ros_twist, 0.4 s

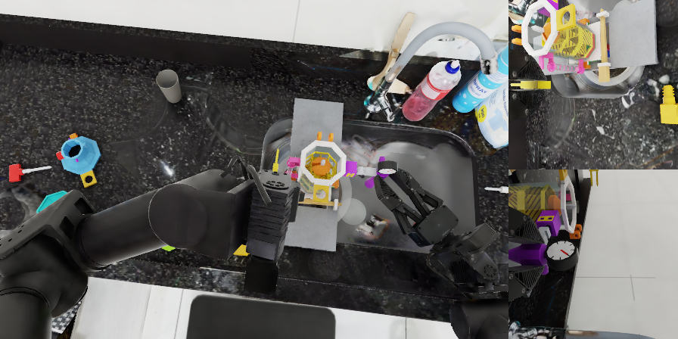R 420 -197 124, 70 71 0, 71 -70 0, 26. L 365 35 202, 49 -2 -87, 4 100 0, 9. Camera 160 48 884, 31 4 -95, 12 -99 0

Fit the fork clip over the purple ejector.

right_twist: {linear: {x: 0.000, y: 0.000, z: 0.000}, angular: {x: 0.00, y: 0.00, z: 0.00}}
right_gripper: {position: 0.011}
left_twist: {linear: {x: -0.033, y: -0.108, z: 0.002}, angular: {x: 0.03, y: 0.00, z: 0.01}}
left_gripper: {position: 0.000}
